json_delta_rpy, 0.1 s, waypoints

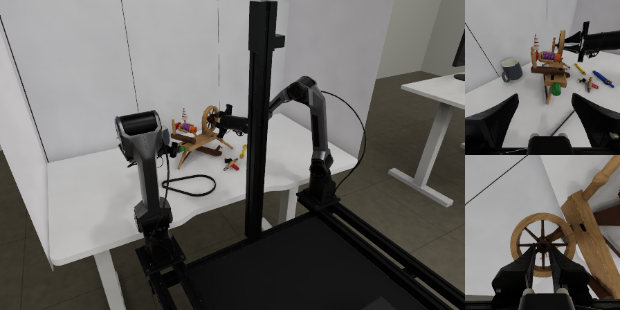R 444 -81 153, 93 32 -18, -32 49 -81, 21. L 331 166 139, 65 -64 -41, -71 -71 -1, 100. Camera -711 420 705, 77 -40 -50, -46 -89 0

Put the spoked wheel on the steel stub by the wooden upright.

{"right": {"position": {"x": 8.4, "y": 4.3, "z": 0.1}, "rotation": {"roll": -0.1, "pitch": 0.2, "yaw": 0.0}, "grip": 0.10}, "left": {"position": {"x": -0.5, "y": 0.6, "z": 0.3}, "rotation": {"roll": 0.1, "pitch": 0.3, "yaw": -0.5}}}
